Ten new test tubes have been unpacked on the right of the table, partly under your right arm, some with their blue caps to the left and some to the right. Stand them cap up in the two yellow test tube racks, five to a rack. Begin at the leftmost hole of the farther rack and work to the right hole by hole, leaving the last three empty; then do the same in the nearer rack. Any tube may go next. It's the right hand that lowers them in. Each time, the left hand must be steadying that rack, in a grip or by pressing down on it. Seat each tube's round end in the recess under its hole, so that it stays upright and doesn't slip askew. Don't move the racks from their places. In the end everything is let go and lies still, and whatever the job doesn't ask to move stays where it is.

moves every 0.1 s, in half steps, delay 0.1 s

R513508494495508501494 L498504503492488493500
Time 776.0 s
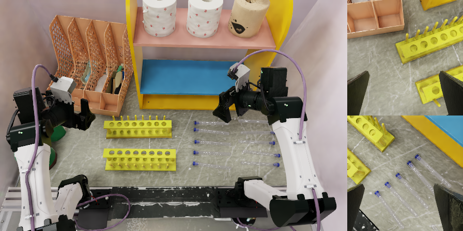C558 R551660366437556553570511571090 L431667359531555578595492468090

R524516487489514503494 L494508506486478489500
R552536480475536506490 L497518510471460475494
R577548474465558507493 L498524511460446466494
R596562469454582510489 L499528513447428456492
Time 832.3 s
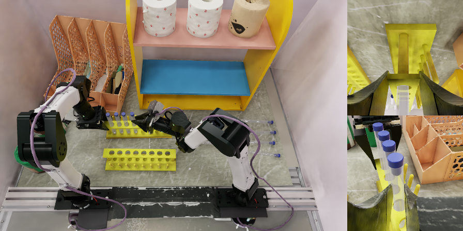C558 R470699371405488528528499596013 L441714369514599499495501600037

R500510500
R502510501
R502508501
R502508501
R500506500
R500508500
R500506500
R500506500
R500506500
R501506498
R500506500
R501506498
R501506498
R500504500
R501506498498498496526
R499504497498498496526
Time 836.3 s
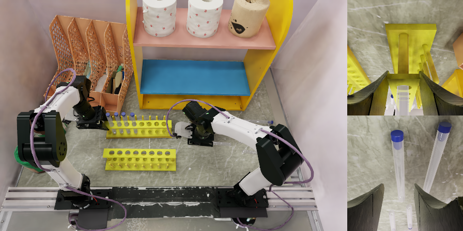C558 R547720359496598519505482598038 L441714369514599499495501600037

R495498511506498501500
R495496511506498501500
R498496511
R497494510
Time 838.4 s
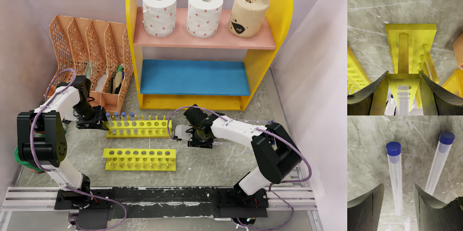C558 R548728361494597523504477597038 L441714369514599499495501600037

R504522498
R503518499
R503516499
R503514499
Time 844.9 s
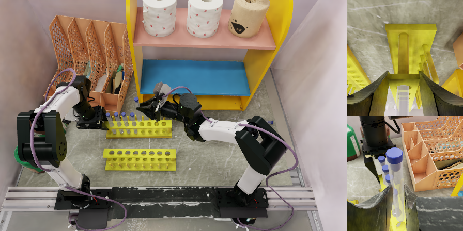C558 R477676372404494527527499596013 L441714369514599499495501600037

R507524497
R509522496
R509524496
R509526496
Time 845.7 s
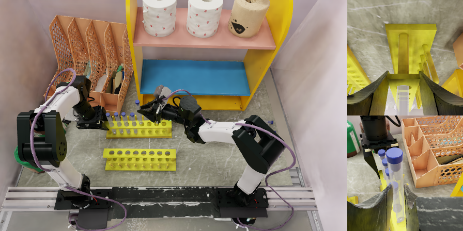C558 R477680371404495527527499596013 L441714369514599499495501600037

R499538506500502500490
R501544503503502502490
R503558502504502505490
R504564500504502505490
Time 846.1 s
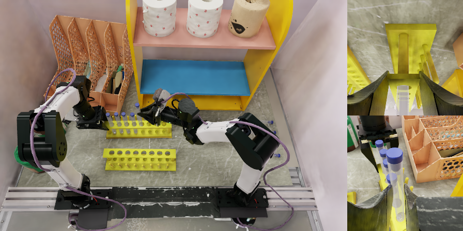C558 R477687372404497527527500596013 L441714369514599499495501600037

R503558502506502506490
R503550502506502506490
R501532503506502506490
R501520503504502505490
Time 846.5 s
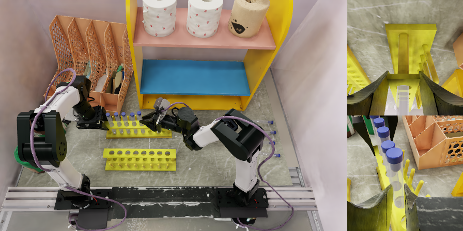C558 R477699371404497527527501596013 L441714369515599499495501600037

R502514501
R502512501
R503508499
R502504501
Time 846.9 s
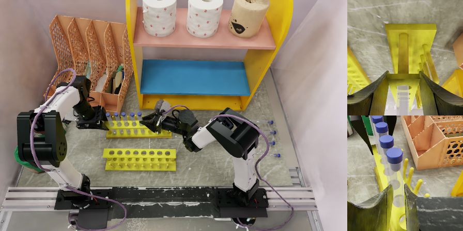C558 R477701372404495528528499596013 L441714369515599499495501600037

R502504501
R500504500
R500504500
R502504501
R502504501
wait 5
R501502498498498499526
R499502497498498499526
R510502495496498495524
R522502490494496491500
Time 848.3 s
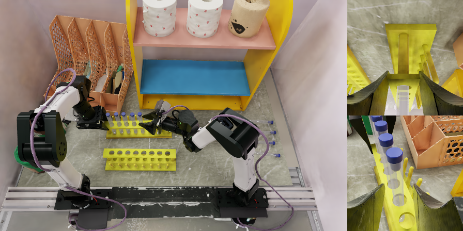C558 R478701372404496528528500596037 L441714369515599499495501600037

R550502483489496479500 L500500500499500502534
R571488480486496473500 L500500500499500502534
R587474492488496462500 L499498502499500502530
R592482499489496453500 L501492505
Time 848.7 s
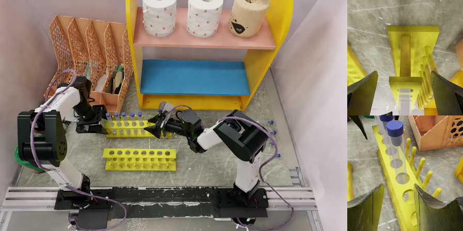C558 R484703369404507528528504596038 L441715368515599498495503600068

R592508502486496442500 L497480498500502500500
R590528503484496434500 L495468490496502500500
R591526504484494430500 L488438488
R598518501485492428500 L482410487496502500500
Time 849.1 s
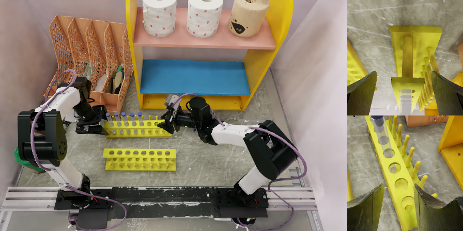C558 R497702371409530529531502595038 L441714367515599496495504600069

R613516491485488425500 L483396466500500500500
R625516482484486422500 L484396437502498501500
R643518472481482416500 L500420392
R653518467477478411500 L514442366501500503500
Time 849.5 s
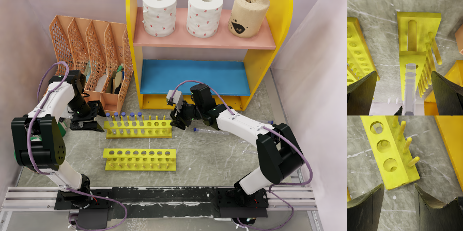C558 R511704374423560524528498596038 L439702364515599497494504600069

R663524470470472407500 L524468356499502502500
R668536473463470403500 L532480363500504500500
R657552480458470407500 L530502404503506499500
R643554488458472414500 L524524437503504499500
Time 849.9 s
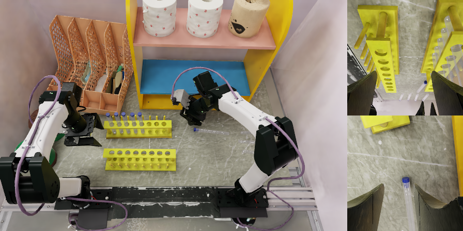C558 R530707375452587511519498598038 L442697345514599501496500600069

R600552497468478436500 L513536463
R564550506479484454500 L508534479496500500500
R536538498485490475500 L502516497
R518524494491494488500 L502502504
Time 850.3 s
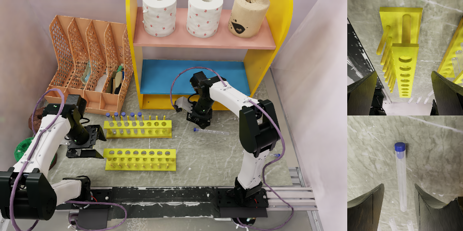C558 R543719376481598493511509599038 L444702337514599497498504600069

R509504494496496495500 L501498505
R505494496
R505492491
R506492490494496499500
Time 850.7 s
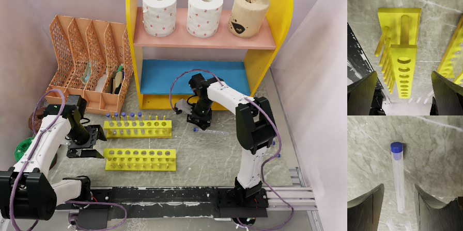C558 R544721377484598493510509599038 L444702337514599498498503600069

R506492487494496499500
R507492488494496499500
R506492487494498499500
R505492489
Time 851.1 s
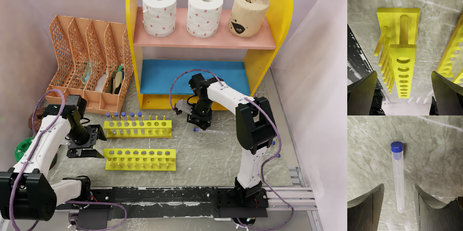C558 R545721377484598492509510599038 L444702337514599498498502600069

R501492494
R501494498
R498494503
R496494507
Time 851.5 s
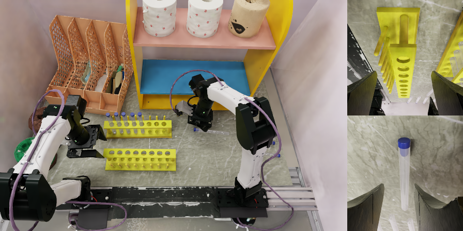C558 R546721375486598489509513599038 L444702337514599499498502600069

R496494507
R497498505
hold
hold
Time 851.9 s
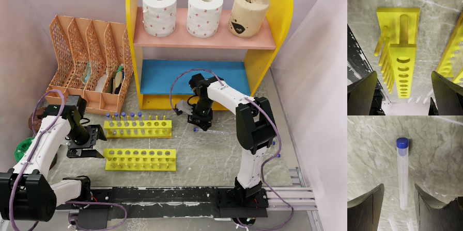C558 R545720375485598490509512599038 L444702337514599499498502600069

hold
R499512506503500499500 L503512507504500500500
R498524511505500499500 L506526513507500500500
R501540510 L509542512507500500500
R503554507503502495500 L508548514507500500500
R508562495498502492500 L505546510505500499500
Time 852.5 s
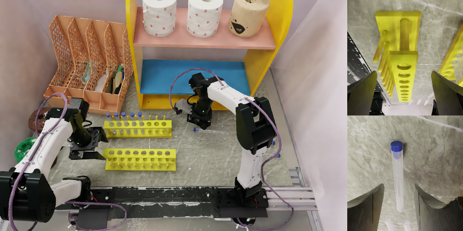C558 R544721377484598493509509599038 L445707337514599499499501600069

R511564490495502490500 L504542509503500499500
R513552487496500491500 L501530505
R512540484495500492500 L501520503500500500500
R511528486497500493500 L499512502
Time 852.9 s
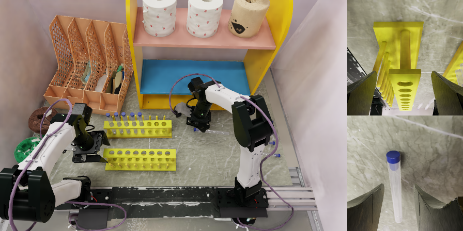C558 R545727377485598491509510599038 L446713337514599500499501600069

R509522489497500493500 L501506503
R510522487497502493500 L501504503
R510520487495502492500
R511522486495502492500
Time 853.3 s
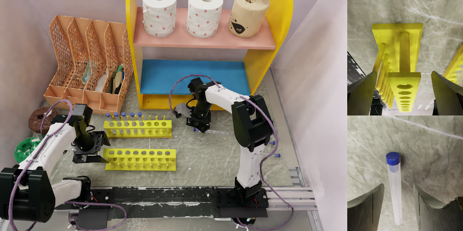C558 R545728377485598491509510599038 L446713337514599500499500600069

R510518487497500493500
R508512491499500495500
R502504497
hold
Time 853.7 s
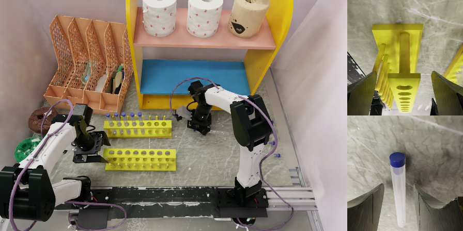C558 R546731375488599489509512599038 L446714337514599499499501600069

hold
hold
hold
hold
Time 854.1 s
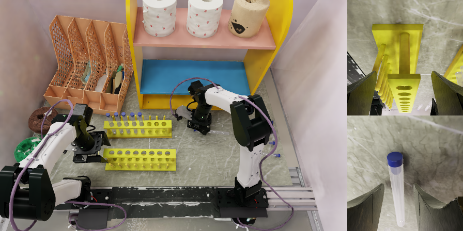C558 R547731376488599490510511599038 L446714337514599499499501600069

R498498499500500500462 L500500500500500500460
R498498499500500500462 L500500500500500500460
R500498500500500500474 L500500500500500500460
R500498500500500500488 L500500500500500500482
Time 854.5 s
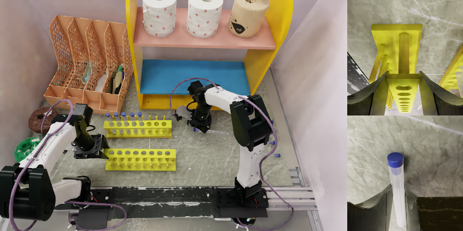C558 R546731375488599490510511599014 L446714337514599499499501600037

R500498500500500500488 L500500500500500500482
R500498500500500500488 L500500500500500500482
R501484494496500500490 L500502500
R502470489493502500490
R481434489500506512490
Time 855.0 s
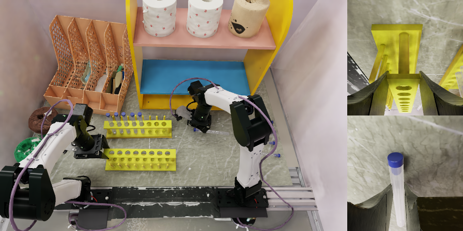C558 R547731375488599489510512599014 L446714337514599499499501600037

R457398497509512524490
R404362500528518547490
R359334501541520567490
R326330490548520578490
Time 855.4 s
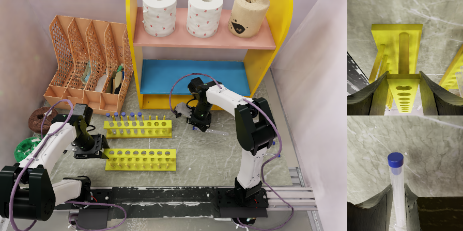C558 R542721373481598493514509599014 L446714337514599499499501600037

R314340483548516583490
R313362473541514583490
R314372472535512582490
R312370470532510587490
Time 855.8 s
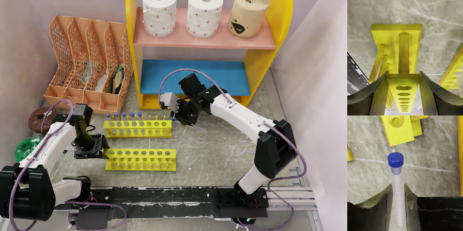C558 R517699368450585517518491598014 L446714337514599499499501600037

R311358472531508591490
R313348469528506596490
R316336468528506601490
R323328463526506607490
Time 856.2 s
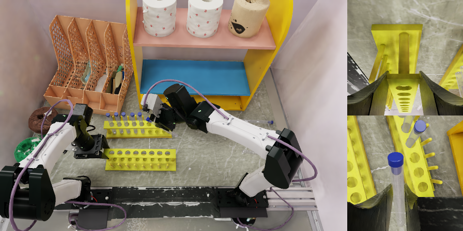C558 R490687359424561524521488597014 L446714337514599499499501600037

R332322457523508612490
R348334450518508614490
R362348447513508613490
R389392452508508598490
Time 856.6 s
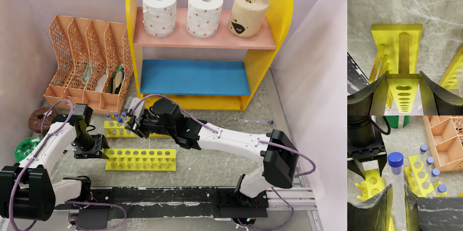C558 R466671347406522526524491597014 L446714337514599499499501600037

R414422457507508586490
R447452475506508564490
R470472489505506550490
R490494501503506530490
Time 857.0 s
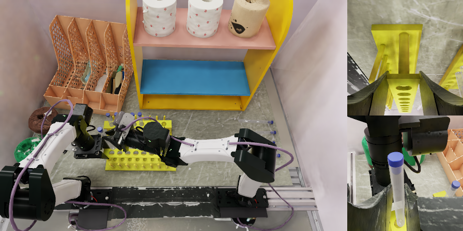C558 R451672338403497525525497597014 L446714337514599499499501600037

R500512507501506514490
R502502508501504510490
R502486508503504511490
R502474508503504514490
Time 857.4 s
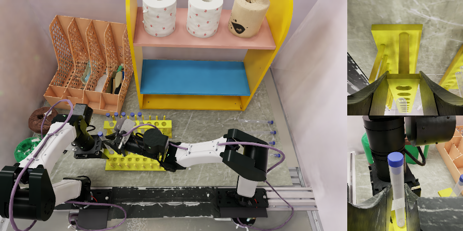C558 R450678338404495526526499596014 L446714337514599499499501600037

R500470507503504514490
R502472508503504514490
R502472508503504514490
R500474507503504514490
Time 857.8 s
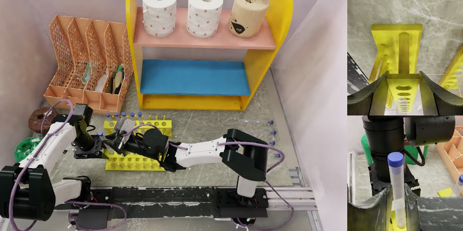C558 R450677338404494527527499596014 L446714337514599499499501600037

R500480504503502511490
R501488503501500505490
R502494501
hold
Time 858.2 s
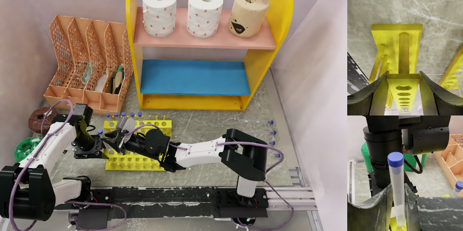C558 R450674338405489528528499596014 L446714337514599499499501600037

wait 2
R501508498500500500490
R504514498
R504522498
R504526498
R501520498
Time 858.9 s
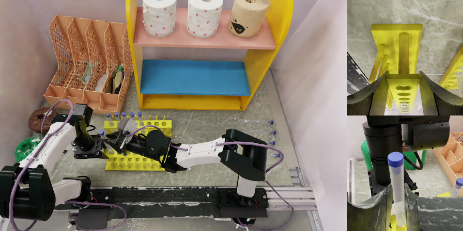C558 R451676338405489528528499596014 L446714337514599499499501600037

R498512499
hold
R496496500
hold
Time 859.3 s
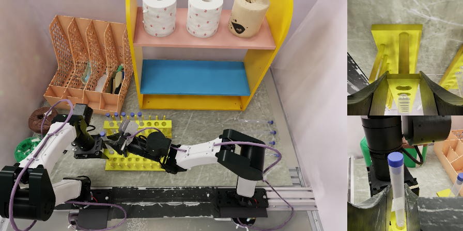C558 R452678338405489528528499596014 L446714337514599499499501600037

hold
R496508500499500497490
R495514501
R495520501
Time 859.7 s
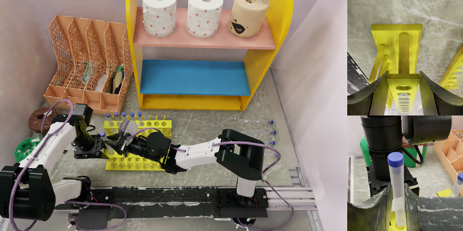C558 R451679338404489528528499596014 L446714337514599499499501600037

R493526503499500495490
R496532502500500500490
R499538502502500504490
R503552499503500507490
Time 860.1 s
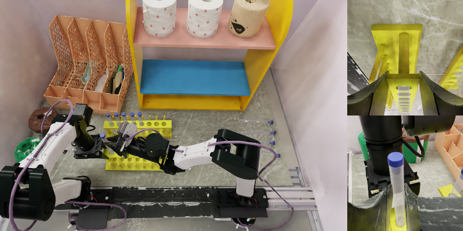C558 R450683338404491528528499596014 L446714337514599499499501600037

R504566498501500505490
R504564498
R504552498503500507490
R503534499503500507490
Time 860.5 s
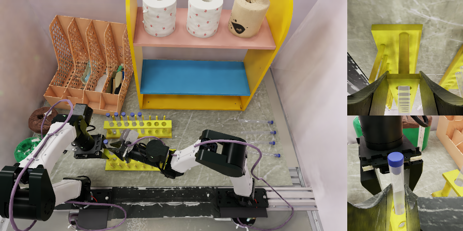C558 R451696338404492528528499596014 L446714337514599499499501600037

R504520500501500505490
R504512500
R503508499
R501504498
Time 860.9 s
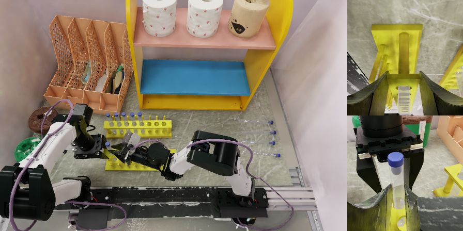C558 R451699338404489528528499596014 L446714337514599499499501600037

R501504498
R503506499
R503504499
R502506501
R500504500
R500504500
R501504498
R500504500
R500504500
R500504500
R500504500499500497525
R500504500499500497525
R510502499499502495523
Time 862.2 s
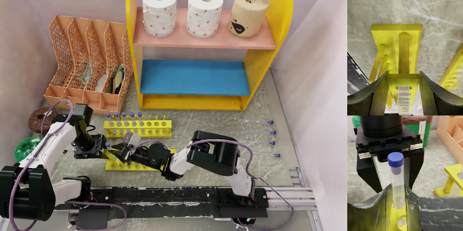C558 R451700338404489528528499596025 L446714337514599499499501600037

R520496498497502493500
R553492502486510489500
R580472506477518488500
R621464529460532485500
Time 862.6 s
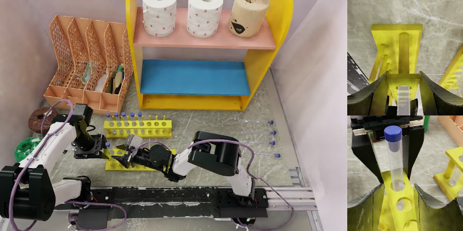C558 R456705338404499529529500596037 L446714337514599499499501600037

R646468549449542481500
R663496571440550475500
R673524581436556471500
R673546574432556470500
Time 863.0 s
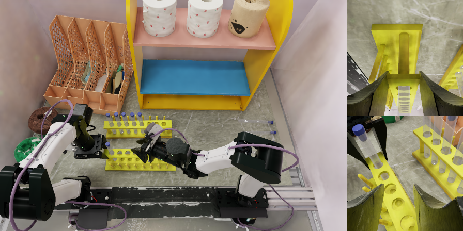C558 R477697344411512545546517587037 L446714337514599499499501600037

R674558563429556471500
R676558557428558475500
R674556552428562480500
R674556540428564484500
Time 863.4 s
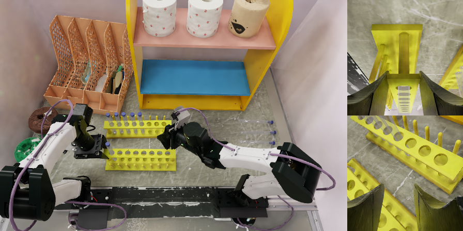C558 R503700358431535563572533561037 L446714337514599499499501600037

R673554530427566489500
R671542519430570495500
R665526513434572500500
R659512503440576506500
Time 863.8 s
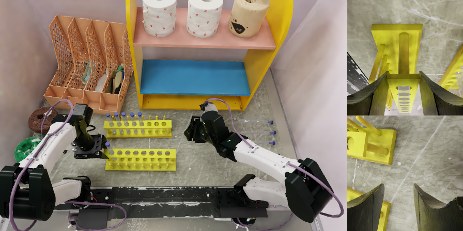C558 R531710365459562567590541517037 L446714337514599499499501600037

R658506493442578507500
R657504476445580509500
R656500466448580508500
R655494456452582510500
